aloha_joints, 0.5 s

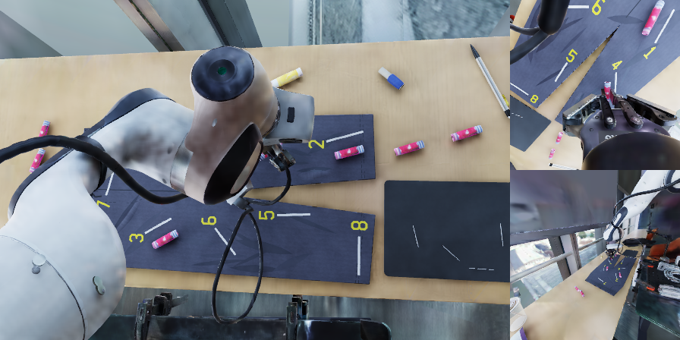R joints 21 45 -29 -103 31 139 23, 636 -67 36, -2 -1 -100, 74 67 -2, 13. Camera 454 -191 850, 17 18 -97, 5 -98 -17
[0.374, 0.790, -0.508, -1.798, 0.539, 2.435, 0.403, 0.15]

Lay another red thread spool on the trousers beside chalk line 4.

[0.368, 0.772, -0.484, -1.855, 0.553, 2.499, 0.349, 0.00]
